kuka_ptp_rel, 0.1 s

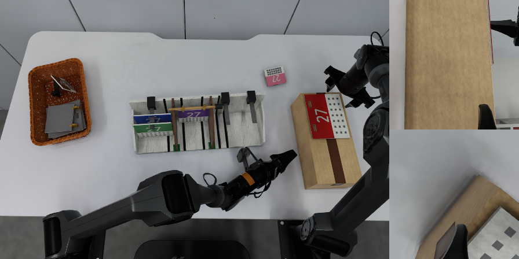R joints -18 117 -88 -9 57 36, 409 -454 120, 9 -15 -99, -77 -64 2, 65. L joints -76 152 -85 -21 -65 -79, 218 -276 99, 53 -85 0, 1 0 100, 45. Camera -5 3 877, 37 -1 -93, 0 -100 1

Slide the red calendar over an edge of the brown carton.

R: PTP_REL {A1 -0.05, A2 0.19, A3 0.07, A4 0.07, A5 -0.32, A6 0.04}
R: GRIP(65.6)
L: GRIP(45.5)
